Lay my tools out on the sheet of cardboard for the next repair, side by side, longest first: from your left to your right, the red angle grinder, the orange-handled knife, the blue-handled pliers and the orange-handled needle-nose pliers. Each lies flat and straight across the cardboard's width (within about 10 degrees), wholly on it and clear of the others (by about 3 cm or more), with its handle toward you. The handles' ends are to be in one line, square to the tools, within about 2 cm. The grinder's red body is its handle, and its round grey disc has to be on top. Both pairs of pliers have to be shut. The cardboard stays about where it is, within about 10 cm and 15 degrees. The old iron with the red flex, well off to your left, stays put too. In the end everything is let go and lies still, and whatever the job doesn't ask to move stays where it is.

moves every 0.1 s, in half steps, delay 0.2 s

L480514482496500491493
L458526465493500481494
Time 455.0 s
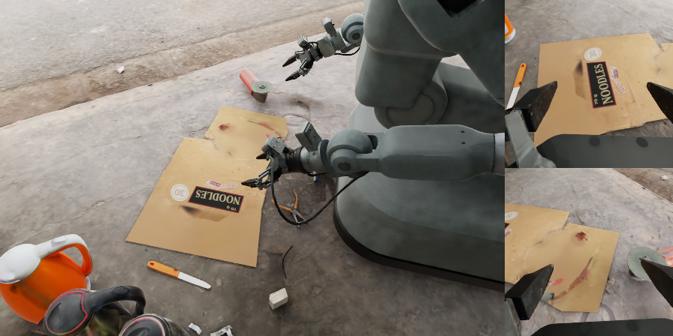C547 R528660525419559499497497600102e666570514 L493660397423555532537499593102e628587339

L454516466493500488495
L455518468493500488491e437532465
L457530462491500481492e424534461
L442528454489500480494
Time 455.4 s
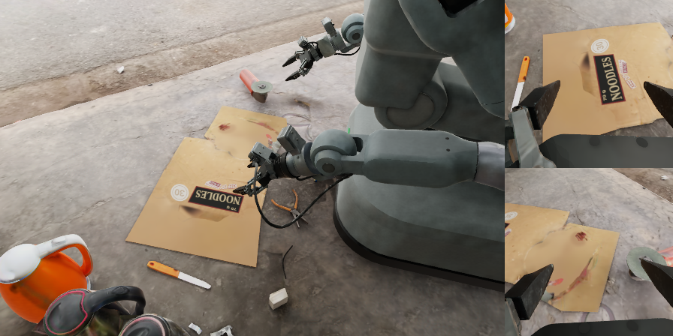C547 R528660525419559499497497600102e666570514 L487665392429565529537499593095e621593337

L442530454489498480491
L442532454489498480492
L444534455489500480494
L447540451487502480490e328440383
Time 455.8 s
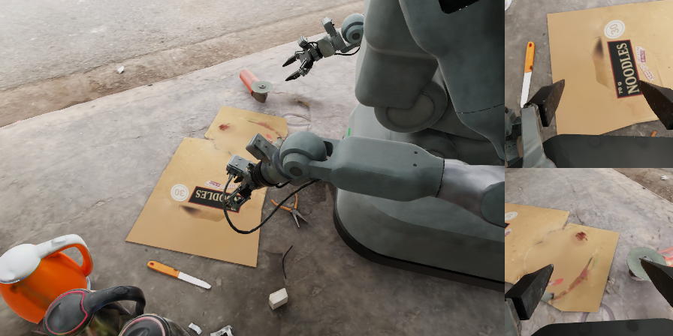C547 R528660525419559499497497600102e666570514 L478671384440576524536498593085e603598328

L449542452488502478492e343444423
L449540452487502480494
L447540451487500480491
L449542452489498480492e368448481
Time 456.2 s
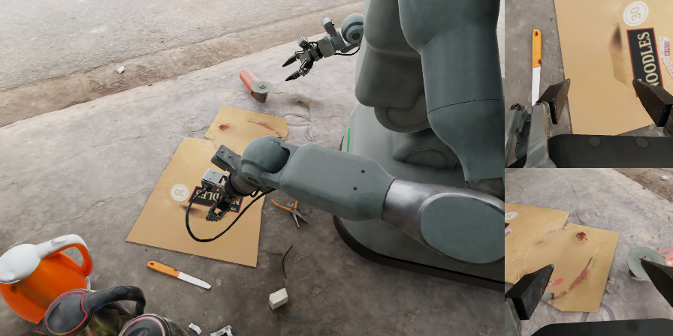C547 R528660525419559499497497600102e666570514 L468679376453586519536499593074e571588308

L445540447487500482494
L447542447487500482491
L447542453489498480492e380450517
L449544448489498480495e378444527
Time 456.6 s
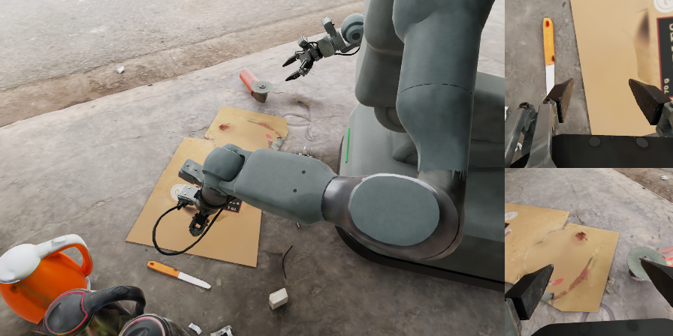C547 R528660525419559499497497600102e666570514 L459687368466593513536500593065e546579305

L443542444487500482492
L446542443487500482493
L451540454489500482494
L464524458490498491500
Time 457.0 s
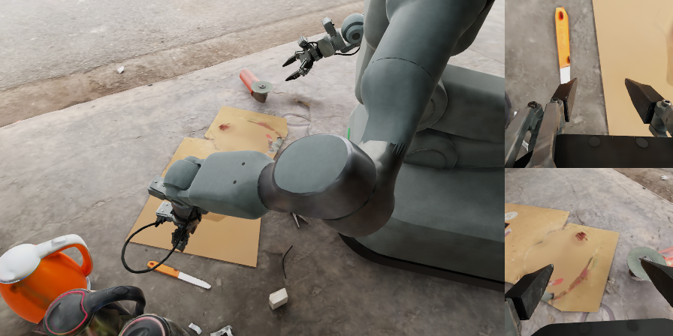C547 R528660525419559499497497600102e666570514 L450696360481598507536500593056e524570311

L469518464492498493493
L478524475495498490493e447484545
L473520478494500492495
L475514472493500494500
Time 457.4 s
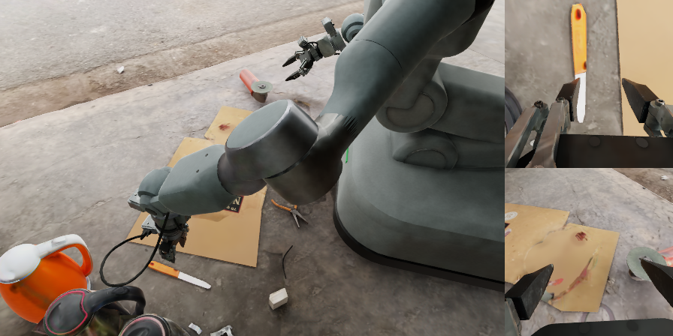C547 R528660525419559499497497600102e666570514 L444702355490599503535501594049e511566320

L482512476495500494500
L484510483
L487508486497498497500
L489510487e477494531
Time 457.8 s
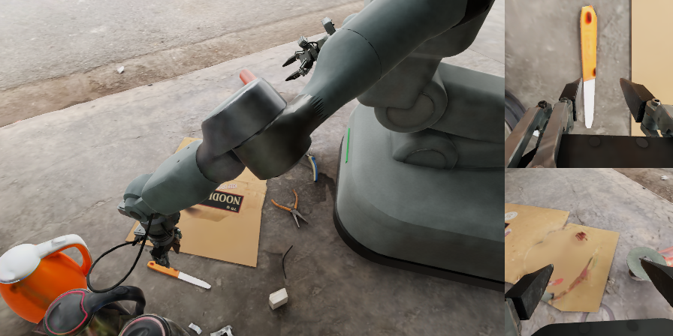C547 R528660525419559499497497600102e666570514 L441705352494600500536502593046e503565328

L486508490497500497500
L488506484
L492504491
L497502495e492498512
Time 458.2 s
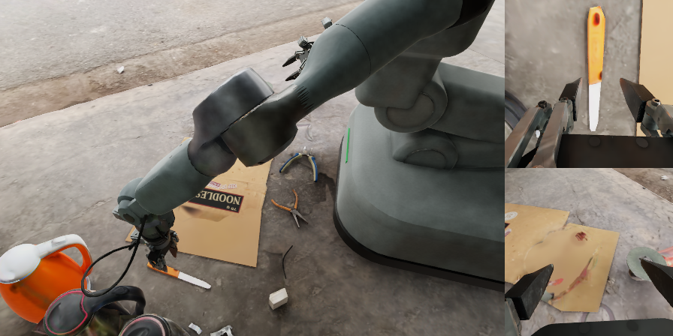C547 R528660525419559499497497600102e666570514 L439707350496600499535502594046e499565333

Le493496510
hold
hold
hold
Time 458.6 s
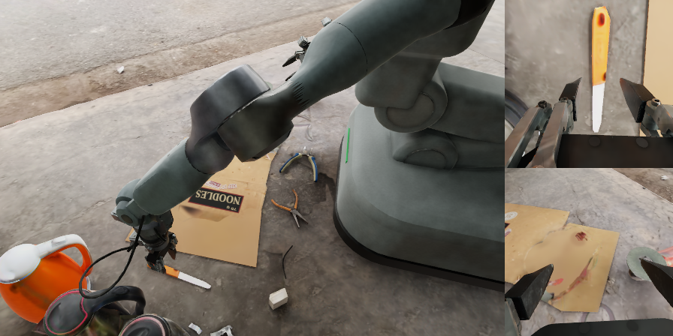C547 R528660525419559499497497600102e666570514 L439708349497600498535503594046e498564335

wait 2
L500506500
L498512499
L501516498
L501516496e488504526
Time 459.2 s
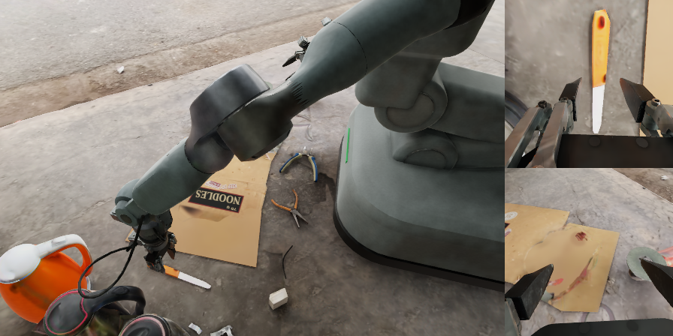C547 R528660525419559499497497600102e666570514 L438708349496600499535503594046e498565336

L501516496e485502529
L498514491
L498514491
L502516494
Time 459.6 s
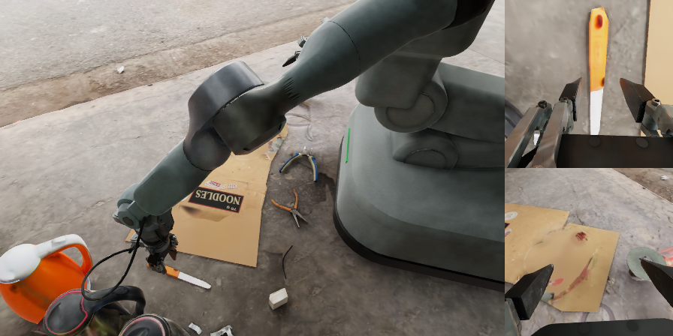C547 R528660525419559499497497600102e666570514 L438711350496600499535502594046e496566340

L503516497
L501516496e493510525
L501514496e492506527
L500510494
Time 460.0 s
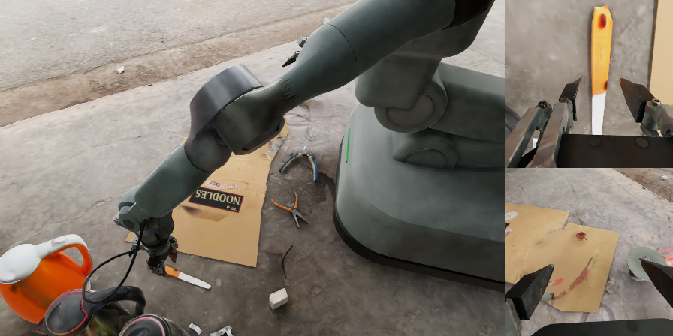C547 R528660525419559499497497600102e666570514 L438714349496600499535502594046e496568342

L498506493
L501508498
L502510499
L502510499
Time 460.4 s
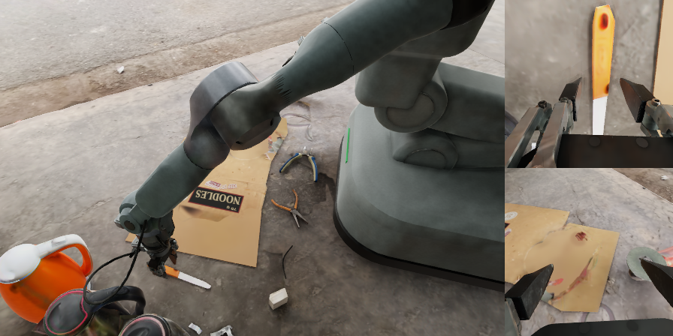C547 R528660525419559499497497600102e666570514 L438716349496600498535503594046e495569345

L502510499e494506519
L500500500
L500500500500500500500
hold
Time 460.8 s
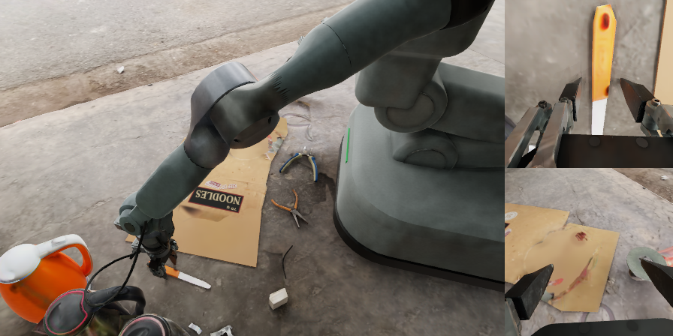C547 R528660525419559499497497600102e666570514 L437717349496600499534502594046e495570347

hold
L502502499500500500460
L502502499500500500460
L504502499500500500465
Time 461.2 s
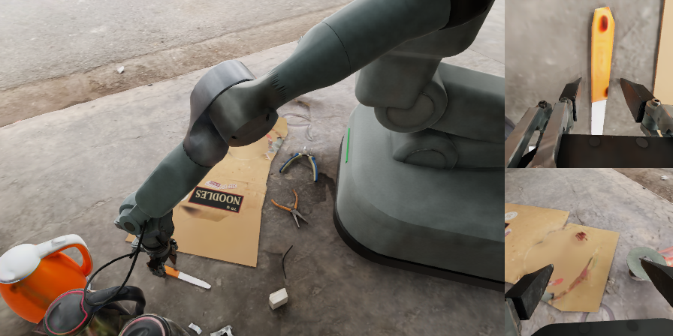C547 R528660525419559499497497600102e666570514 L437717349496600499534502594041e495569348

L502500501500500500479
L502500501501500498479
L502500501501500498479
L499486498
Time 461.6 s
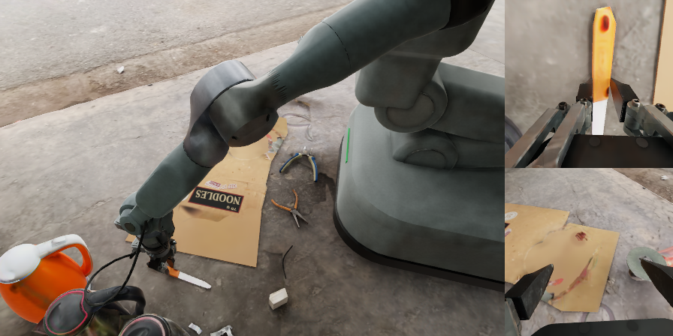C547 R528660525419559499497497600102e666570514 L437717349496600499534502594021e494569347

L499472498
L496450499
L499438504
L500460506
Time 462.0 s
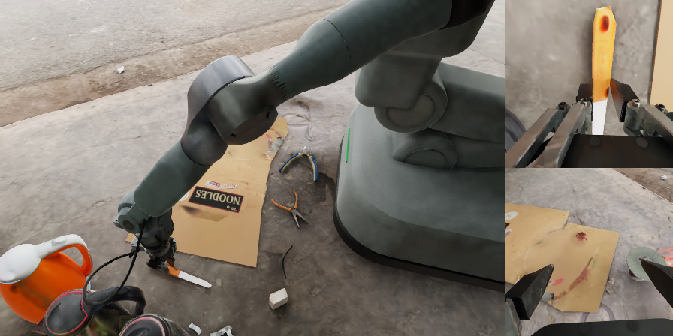C547 R528660525419559499497497600102e666570514 L438714349497600499534502594021e494566345

L502486509
L503500503
hold
hold
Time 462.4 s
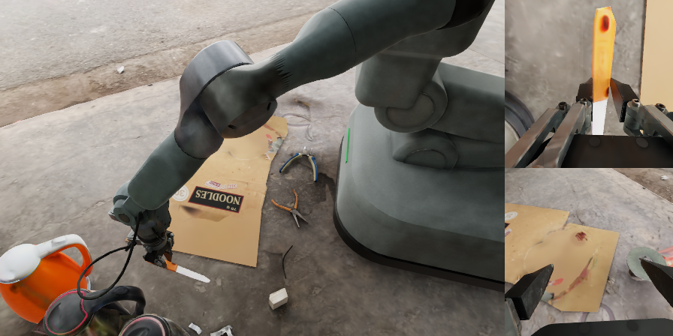C547 R528660525419559499497497600102e666570514 L438707349497600499534502594021e493559341

L509498519500512500490
L517496540500526500490
L526496562502536501490
L531496567502540501490
L532498568501542498490e480474532
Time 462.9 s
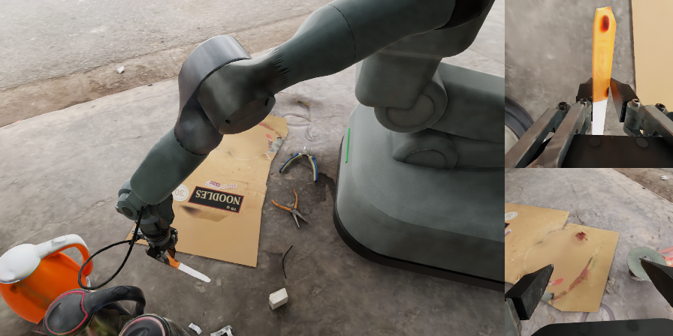C547 R528660525419559499497497600102e666570514 L439707354496600499545503589021e492557342

L532498568501542498490e478476539
L529496565500542500490
L533498559500540500490
L534498564501540498490
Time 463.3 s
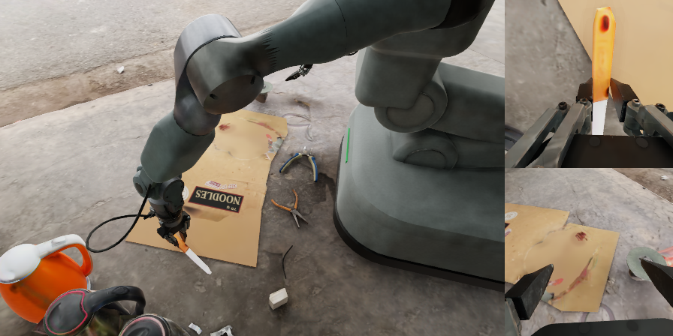C547 R528660525419559499497497600102e666570514 L445707367496600500569503572021e489553348

L531498565501540498490
L529498565500540500490
L532498563500542500490
L532498563500542500490
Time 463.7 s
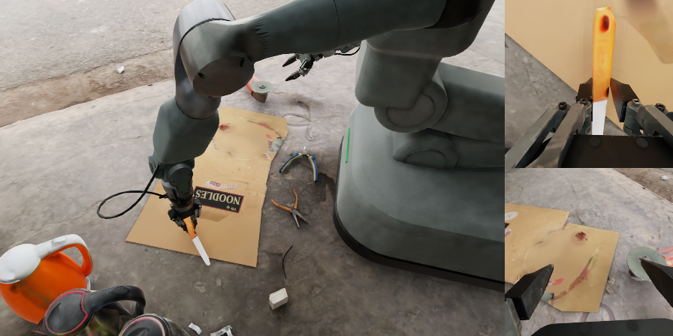C547 R528660525419559499497497600102e666570514 L450707380496600501587503550021e486550354

L530498563500540500490
L530498563500540500490
L530498561500540500490
L530498561500540500490
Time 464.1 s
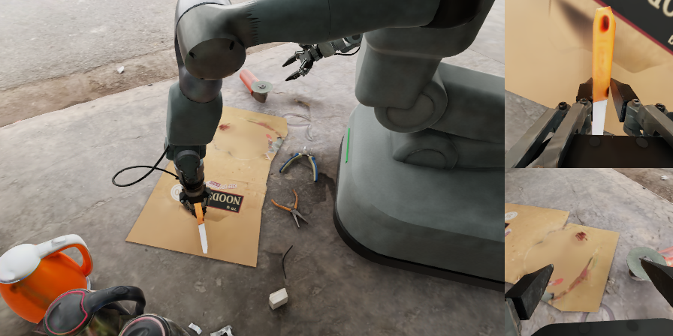C547 R528660525419559499497497600102e666570514 L456706393496600502597504522021e484549363

L532500561500540500490
L532500561500540500490e499502533
L530498561500540500490e500506527
L532500563501540498490
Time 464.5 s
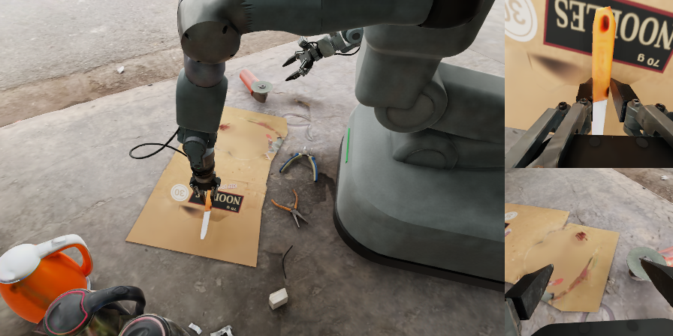C547 R528660525419559499497497600102e666570514 L462706405496600503600504493021e483548372

L533500566502540499490
L530500561502540501490e502508530
L529498556499540502490e504510522
L534500564500540500490
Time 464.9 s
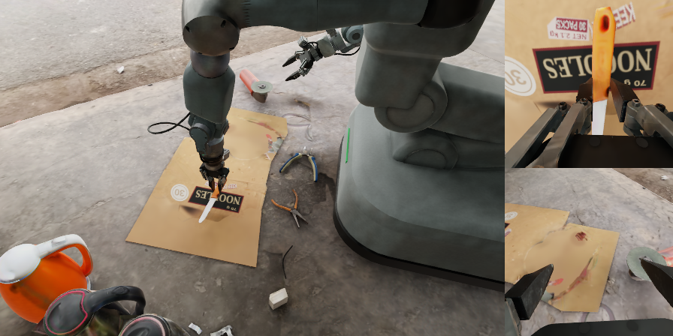C547 R528660525419559499497497600102e666570514 L467706418497600505593505465021e483548380

L535500566502540499490
L530500561502540501490e505514526
L524500555499540502490e506518516
L531500565502538501490
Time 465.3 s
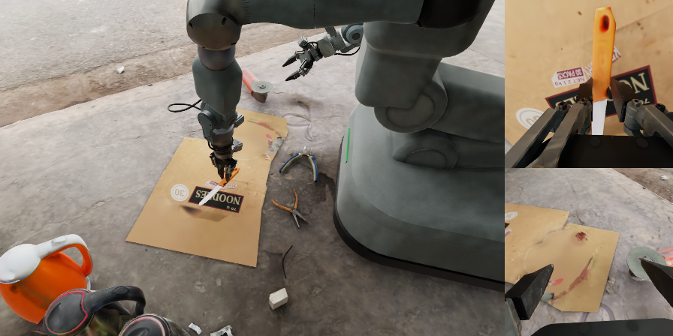C547 R528660525419559499497497600102e666570514 L474706431498600506579506439021e484550387

L529500567502538501490
L526500562502540501490e508520523
L521500558501540502490e509526511
L528502562502536501490
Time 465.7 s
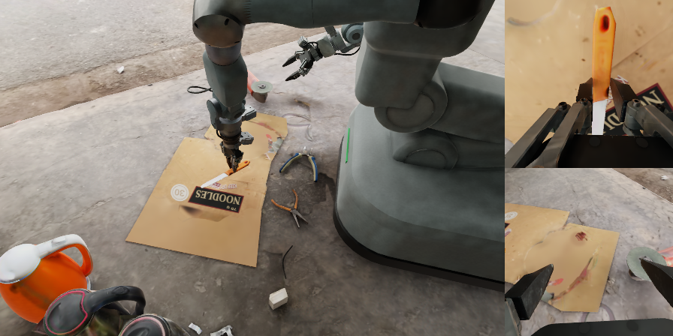C547 R528660525419559499497497600102e666570514 L481706444499600507558507418021e486552394

L529500565502538501490
L526502562502540501490e513528520
L523504557502540501490e511546497
L530506563502536499490
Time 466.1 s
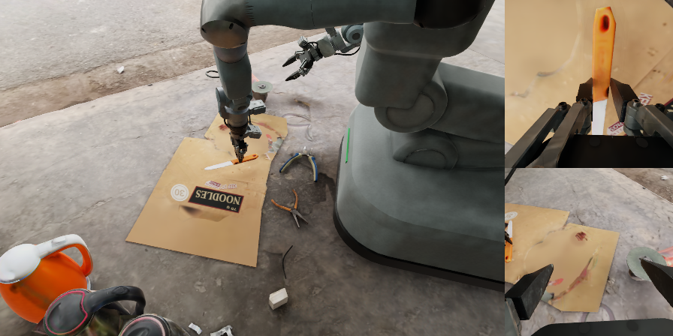C547 R528660525419559499497497600102e666570514 L487706456500600508532508405021e488556399

L527506564502536499490
L526506562502534499490
L522508552504528499490
L517508542502522499490
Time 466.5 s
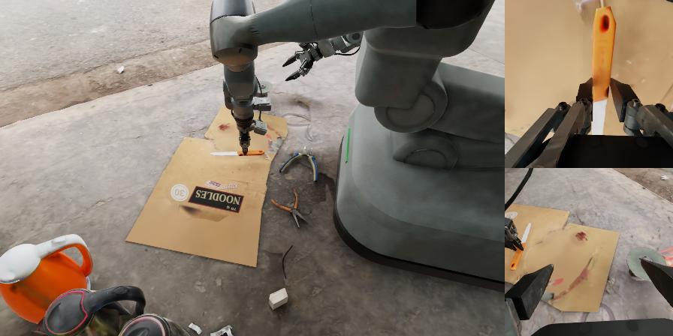C547 R528660525419559499497497600102e666570514 L493708468503600509503509400021e491566399

L513514529500514500490e526556489
L508518523502508499490
L507520512502506499490
L498516508
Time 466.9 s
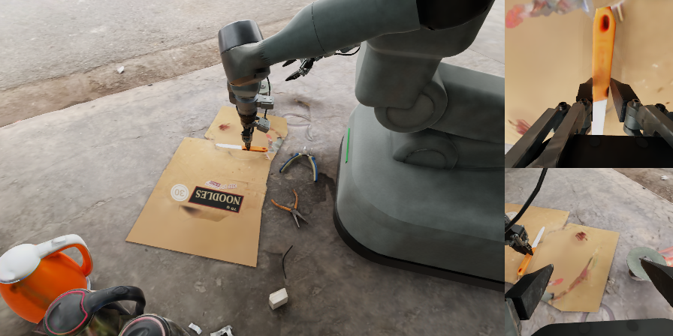C547 R528660525419559499497497600102e666570514 L497710475504599509487510401021e496576398

L504512509500504500490e523538492
L504512509e525538493
L504512507501502498490
L501514504500504500490
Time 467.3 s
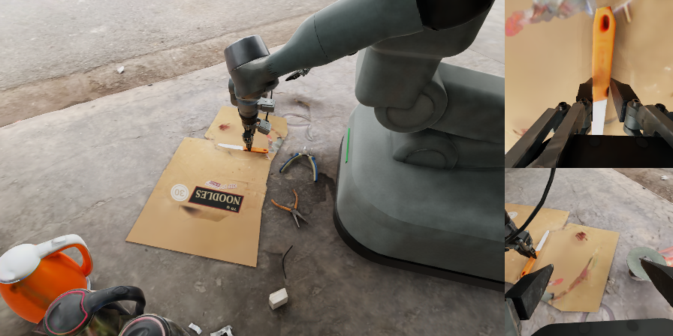C547 R528660525419559499497497600102e666570514 L497713477504599510483511402021e500583397

L499508504e521528493
L503504503
hold
L495500496
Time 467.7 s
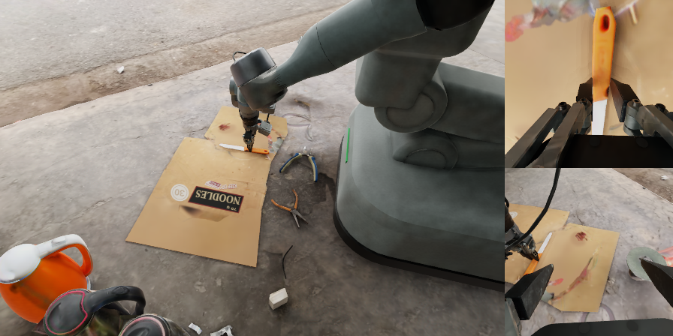C547 R528660525419559499497497600102e666570514 L498715478505599510480511403021e504588396

L495500496
L495500496
hold
hold
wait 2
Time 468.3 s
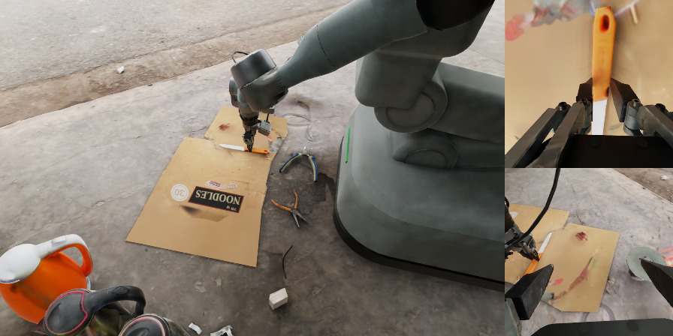C547 R528660525419559499497497600102e666570514 L498715478505599510481511402021e504589396

R496504507497502497500 L500500500500500500521
R494506515493506494500 L500500500500500500521
R489506524494508492500 L500500500500500500518
R489506524494508492500 L500500500500500500506
R486506527492508491500 Le510514495
R485510531491510489500 Le510516493
